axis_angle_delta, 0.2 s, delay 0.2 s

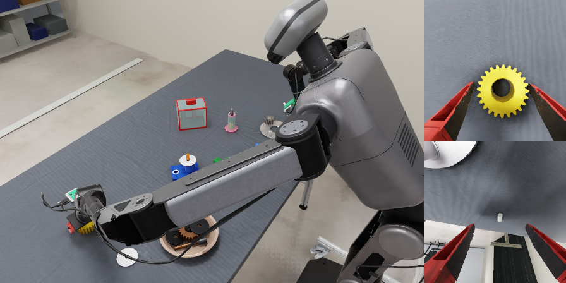R 172 -474 47, -39 -16 -91, 36 -93 0, 89. L 579 450 20, 49 -9 -87, -19 -98 0, 89. Camera -140 808 906, 42 -66 -63, -84 -54 0

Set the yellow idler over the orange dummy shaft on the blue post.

right position: 0.0 0.0 0.0; rotation: -0.41 -0.44 -0.80 0.1; gripper: 9.0
left position: -0.1 0.0 -0.2; rotation: -0.81 0.58 0.05 0.2; gripper: 9.0
